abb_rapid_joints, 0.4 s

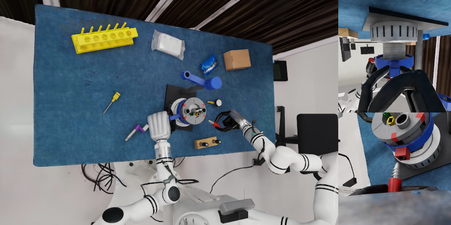R joints 56 -84 48 -115 38 82 -60, 351 -104 120, -14 72 -68, 82 -29 -49, 19, tips -10 99 115, -28 116 144, -26 72 85, -38 80 64, -56 81 57. L joints -17 -114 -24 -104 50 72 33, 384 91 97, 32 -91 -25, 94 33 1, 17, tips 22 98 108, 47 119 135, 41 79 83, 54 82 67, 68 86 54. Camera 345 507 967, 6 -42 -91, -1 -91 42
T_ROB_R: MoveAbsJ [56.0,-84.2,47.6,-115.4,38.4,81.8,-60.0], vmax, fine, tool0;
T_ROB_R: g_MoveTo 19.3;
T_ROB_R: Set_thumb [-9.6,98.9,115.0];
T_ROB_R: Set_index [-28.3,115.6,144.1];
T_ROB_R: Set_middle [-25.8,71.6,85.4];
T_ROB_R: Set_ring [-37.6,79.9,64.4];
T_ROB_R: Set_little [-55.7,81.0,57.0];
T_ROB_L: MoveAbsJ [-17.0,-114.0,-23.7,-104.3,49.8,71.7,32.9], vmax, fine, tool0;
T_ROB_L: g_MoveTo 16.9;
T_ROB_L: Set_thumb [21.5,97.6,107.8];
T_ROB_L: Set_index [47.3,118.7,134.9];
T_ROB_L: Set_middle [40.6,79.3,83.0];
T_ROB_L: Set_ring [53.7,82.0,66.9];
T_ROB_L: Set_little [68.0,85.6,54.2];

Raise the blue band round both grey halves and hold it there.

T_ROB_R: g_MoveTo 0.0;
T_ROB_R: Set_thumb [-9.6,98.9,115.2];
T_ROB_R: Set_index [-28.3,115.2,144.0];
T_ROB_L: MoveAbsJ [-16.9,-112.8,-24.3,-107.0,48.9,72.0,33.2], vmax, fine, tool0;
T_ROB_L: g_MoveTo 0.0;
T_ROB_L: Set_index [47.2,118.3,134.7];
